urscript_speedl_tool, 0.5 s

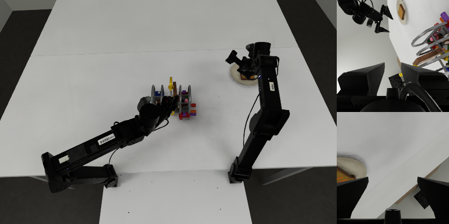R 310 744 682, -34 69 63, -79 -58 21, 88. L 13 639 409, 59 25 77, -38 93 -1, 32. Camera 908, -2 87 49, 100 2 0

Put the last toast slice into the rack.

speedl(in_tool([-0.021, -0.130, 0.062, 0.22, -0.21, -0.42]), a=5) # right
rq_move(0) # right
speedl(in_tool([0.000, 0.001, 0.000, 0.00, 0.00, 0.00]), a=5) # left
rq_move(160) # left
